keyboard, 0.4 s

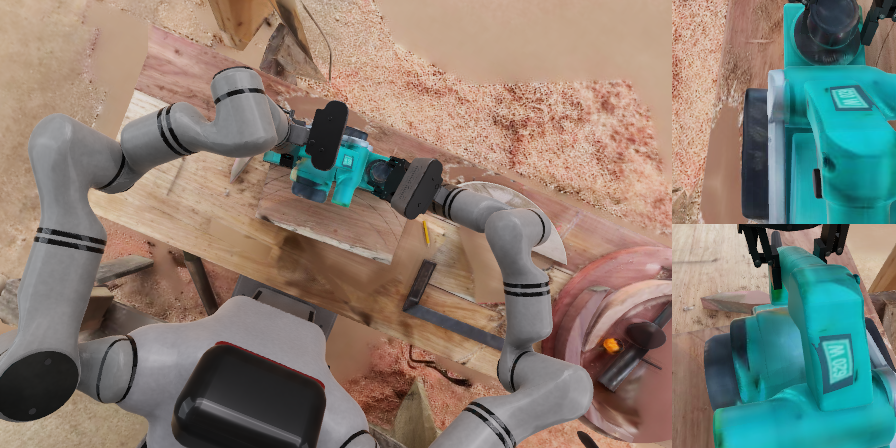R 94 789 31, -53 81 27, 46 1 89, 46. L -71 747 83, 10 99 -3, -28 0 -96, 34. Camera 920, 0 100 -9, 100 0 0

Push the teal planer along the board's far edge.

R> d15 r1 s5 x46 L> d15 s5 l1 x2
